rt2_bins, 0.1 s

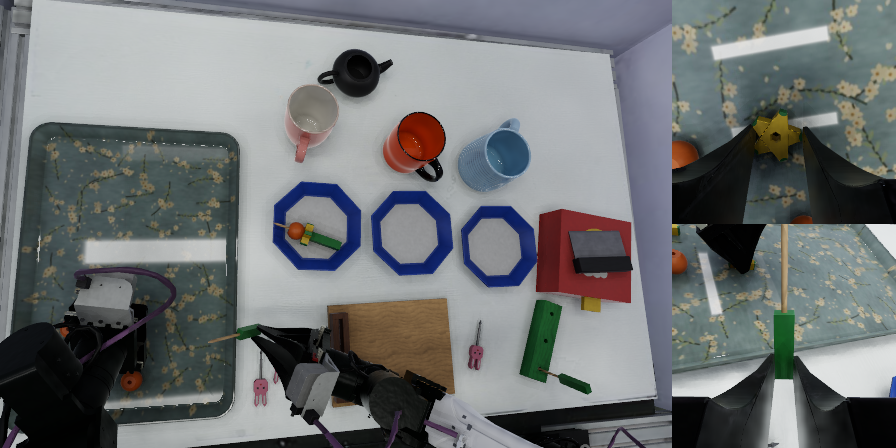R 235 175 78, 37 92 -10, 90 -33 27, 13. L 262 368 24, 64 -9 -77, -14 -99 0, 34. Camera 300 200 708, 15 -21 -97, -2 -98 21

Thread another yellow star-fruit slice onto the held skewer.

0 128 128 128 128 128 128 255 127 127 136 127 129 131 188
